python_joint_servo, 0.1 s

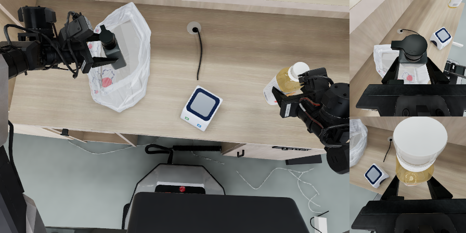R joints 10 100 -25 -52 4 -8, 393 -265 200, 77 22 -60, 26 -96 -1, 60. L joints 2 122 -85 7 -50 53, 490 212 209, 35 -76 -54, -91 -42 -1, 60. Camera 156 26 837, 23 1 -97, 2 -100 0
right.servo_j([0.168, 1.752, -0.438, -0.914, 0.076, -0.138])
right.gripper.move(0.060)
left.servo_j([0.036, 2.126, -1.491, 0.128, -0.875, 0.929])
left.gripper.move(0.060)

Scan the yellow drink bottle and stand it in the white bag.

right.servo_j([0.385, 1.747, -0.469, -0.899, 0.005, -0.145])
right.gripper.move(0.019)
left.servo_j([0.138, 2.274, -1.655, 0.230, -0.936, 1.032])
left.gripper.move(0.019)
